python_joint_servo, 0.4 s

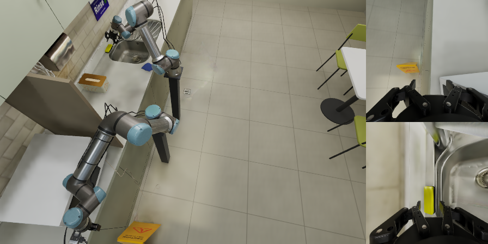R joints 59 -59 103 -162 -73 -118, 714 -497 82, 53 1 -85, -85 -1 -53, 58. L joints 159 -52 76 -127 -94 155, 168 1073 112, 15 19 -97, 99 5 16, 88. Camera -353 928 1293, 10 -47 -87, -98 -21 0
right.servo_j([1.021, -1.029, 1.797, -2.827, -1.278, -2.060])
right.gripper.move(0.058)
left.servo_j([2.782, -0.908, 1.323, -2.215, -1.647, 2.707])
left.gripper.move(0.088)

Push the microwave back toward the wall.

left.servo_j([2.778, -0.909, 1.318, -2.213, -1.646, 2.704])
